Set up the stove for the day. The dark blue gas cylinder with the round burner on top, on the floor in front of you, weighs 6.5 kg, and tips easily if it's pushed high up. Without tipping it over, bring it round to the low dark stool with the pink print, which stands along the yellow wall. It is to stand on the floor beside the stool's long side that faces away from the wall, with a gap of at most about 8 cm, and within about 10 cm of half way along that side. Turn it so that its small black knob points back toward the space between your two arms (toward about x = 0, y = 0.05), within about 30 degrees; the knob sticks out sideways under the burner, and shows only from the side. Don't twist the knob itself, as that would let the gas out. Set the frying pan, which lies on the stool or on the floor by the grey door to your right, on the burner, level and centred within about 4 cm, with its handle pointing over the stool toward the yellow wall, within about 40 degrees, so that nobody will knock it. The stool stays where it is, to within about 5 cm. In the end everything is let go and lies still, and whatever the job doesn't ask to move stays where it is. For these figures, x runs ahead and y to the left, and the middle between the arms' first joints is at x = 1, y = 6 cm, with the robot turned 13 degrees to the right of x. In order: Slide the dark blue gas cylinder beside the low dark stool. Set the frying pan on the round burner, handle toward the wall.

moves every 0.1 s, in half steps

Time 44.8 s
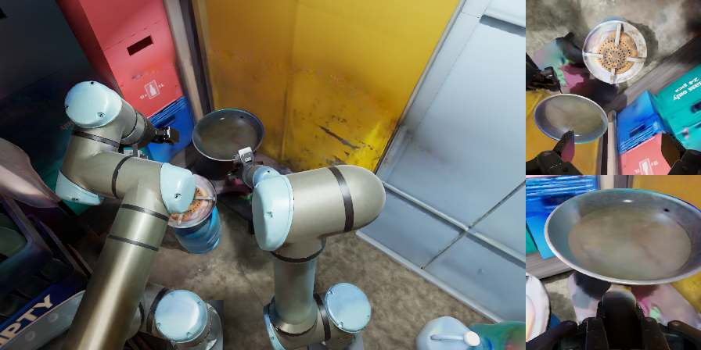C556 R479738417468569565590500545029 L432661382498587549400501495088

R492500498500476500490
R490500498498468500490
R488500497498460500490
R488500499500460500490
R486500499500458500490
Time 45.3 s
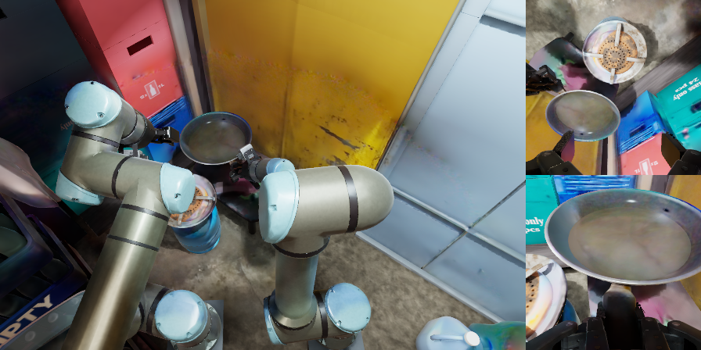C556 R477738417452570553574500567029 L432661382498587549400501495088

R488500499500458500490
R488500497500458500490
R488500499500458500490
R486500497500458500490
R488500497500458500490
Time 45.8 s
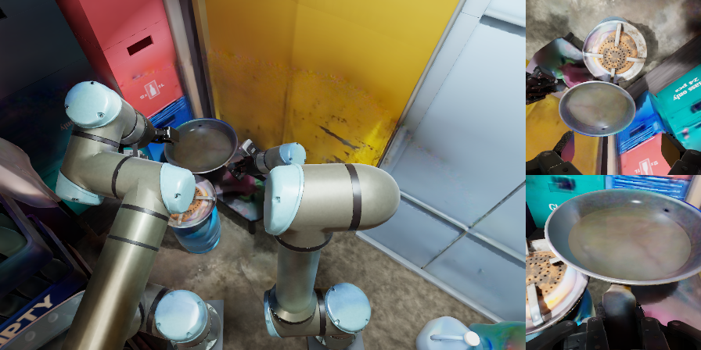C556 R474739416437570534548500588029 L432661382498587549400501495088

R488500497500458502490
R488498499500458502490
R488500497500458502490
R491502496500458500490
R491504496500458500490
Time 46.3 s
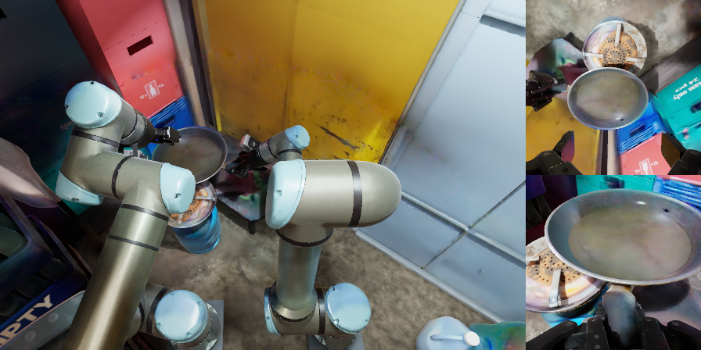C556 R471738416429569512516499599029 L432661382498587549400501495088

R488502497498458500490
R488502497498458500490
R486500497498456500490
R489504495500458500490
R489504495500458502490
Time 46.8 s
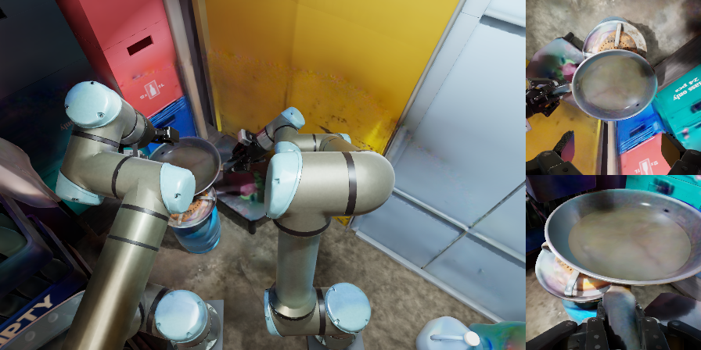C556 R469738416429570487482500598029 L432661382498587549400501495088

R489504495500458502490
R489502495498456500490
R489504495498458500490
R489504495498458500490
R489508493498460500490
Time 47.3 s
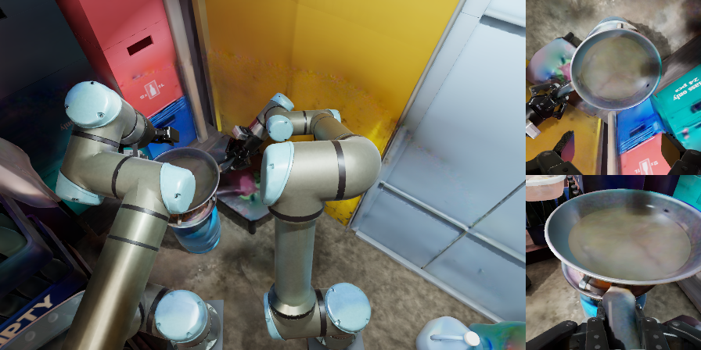C556 R467738415437569465451499587029 L432661382498587549400501495088

R491508496498462500490
R495516495498478500490
R497518497500490500490
R499520494
R499518496
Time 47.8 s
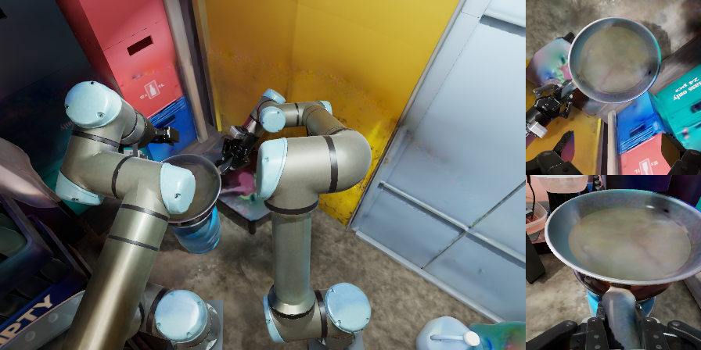C556 R465741415443570457439499579029 L432661382498587549400501495088

R501518494
R501516496
R501512494
R499510496
R499512496
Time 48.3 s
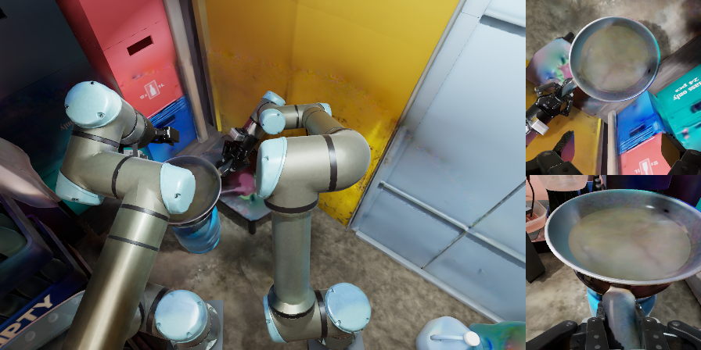C556 R465743415443570457439499579029 L432661382498587549400501495088

R501512496
R501512494
R501510494
R501510496
R501510496
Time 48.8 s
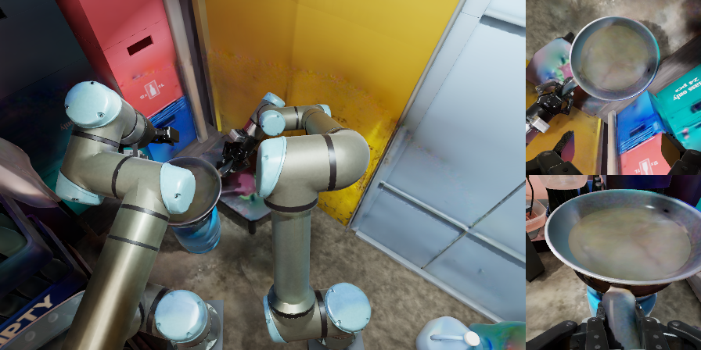C556 R465744415443570457439499579029 L432661382498587549400501495088

R501510496
R501510494
R501510494
R501512494
R501510496
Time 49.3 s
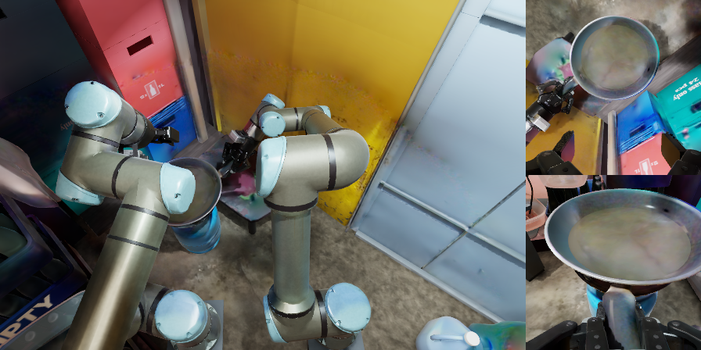C556 R465745415443570457439499579030 L432661382498587549400501495088

R501510496
R501510496
R501512496
R499510496
R499508494
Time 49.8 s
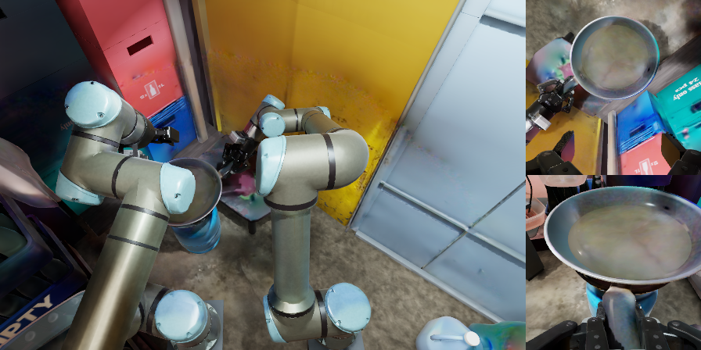C556 R465746416443570457439499579029 L432661382498587549400501495088

R501506494
R501506494
R501504496
R501504496
R501504496
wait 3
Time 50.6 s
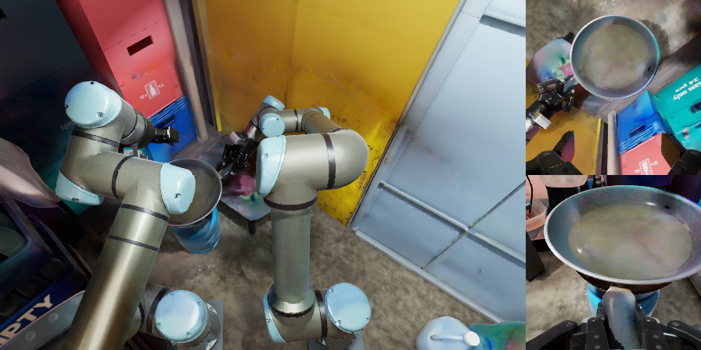C556 R465747415443570457439500579029 L432661382498587549400501495088

R500500498498500500540
R500500498498500500540
R500500500500500500540
R499500504502500500533
R500498502500500500521
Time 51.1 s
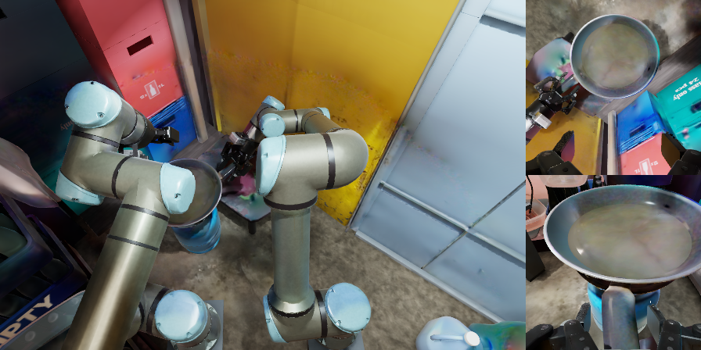C556 R466747415443569456439500579066 L432661382498587549400501495088

R500498500500500500508
hold
hold
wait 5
R500492500
R502486500500500498500
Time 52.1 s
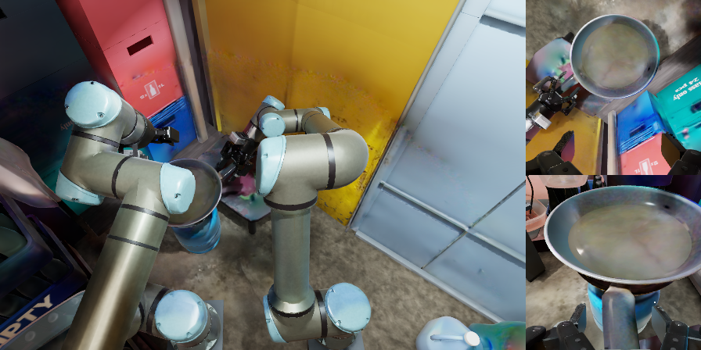C556 R466747415443569456439500579070 L432661382498587549400501495088

R505466503503500495500
R507450508506500493500
R508428510508500490500
R510420510508500490500
R510424510508500490500
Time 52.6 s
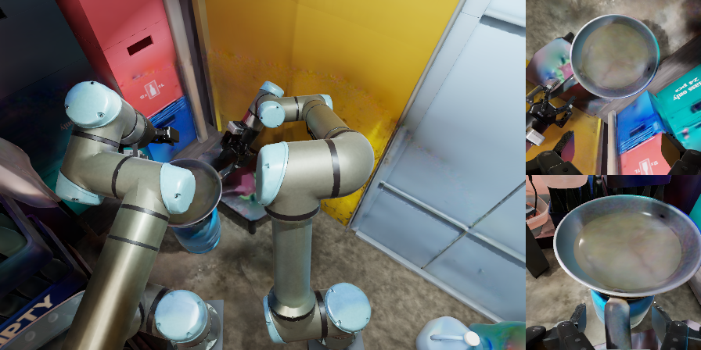C556 R468733416448575460439500579070 L432661382498587549400501495088

R508434508506500491500
R505456507506500493500
R503468505503500495500
R502486502
R502492502
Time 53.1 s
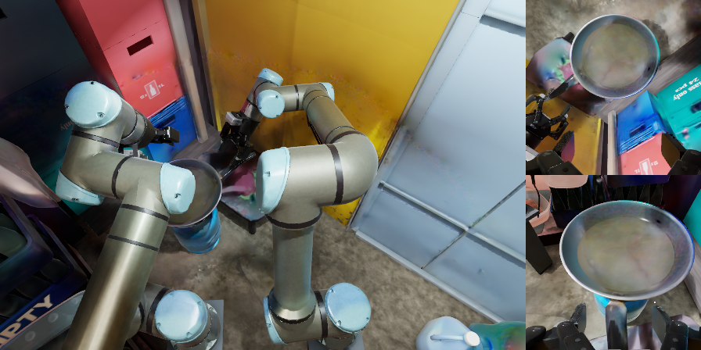C556 R469725417451578462439501580070 L432661382498587549400501495088

hold
hold
hold
hold
hold
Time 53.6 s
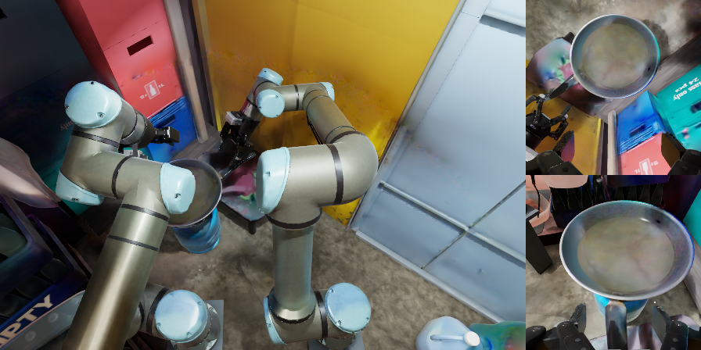C556 R469725417451579462439501579070 L432661382498587549400501495088

hold
hold
hold
hold
hold
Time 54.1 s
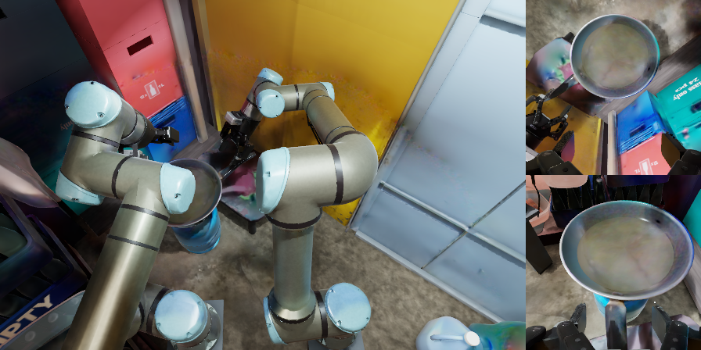C556 R469725417451579462439501579070 L432661382498587549400501495088

hold
hold
hold
hold
hold
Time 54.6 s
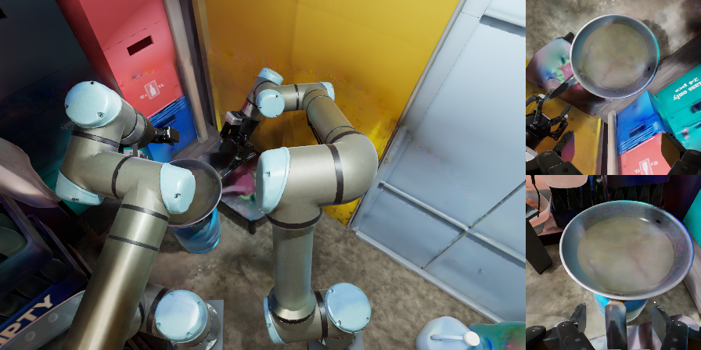C556 R469725417451579462439501579070 L432661382498587549400501495088

done
